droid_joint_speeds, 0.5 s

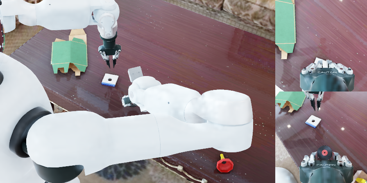R joints 26 44 -92 107 90 -22 16, 462 -62 57, 36 39 -85, 75 -66 1, 51. L joints -13 -66 55 -63 -162 10 -80, 575 126 51, 0 0 -100, 63 -77 0, 15. Camera -165 -493 1064, 52 34 -78, 54 -84 0

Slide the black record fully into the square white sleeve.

[-0.27, 0.41, 0.24, -0.06, 0.53, 0.19, 0.79, 0.56, 0.07, -0.01, -0.12, 0.00, 0.09, 0.03, -0.06, 1.00]
